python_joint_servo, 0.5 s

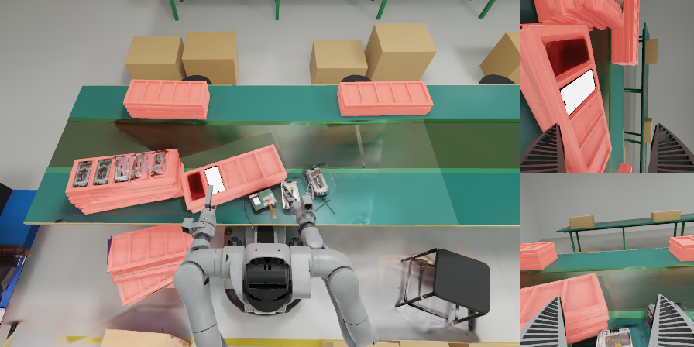R joints -134 -22 -9 -155 17 -26 -20, 435 -147 222, 95 12 -28, 10 -99 -8, 119. L joints 153 -17 -13 -163 -98 21 26, 362 245 242, 93 -3 -38, 38 -1 93, 119. Camera -193 6 1461, 49 1 -87, 1 -100 -1
right.servo_j([-2.343, -0.379, -0.151, -2.700, 0.298, -0.451, -0.346])
right.gripper.move(0.119)
left.servo_j([2.678, -0.289, -0.227, -2.851, -1.716, 0.371, 0.458])
left.gripper.move(0.119)

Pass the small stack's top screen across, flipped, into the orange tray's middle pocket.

right.servo_j([-2.107, -0.696, -0.290, -2.573, 0.704, -0.527, -0.726])
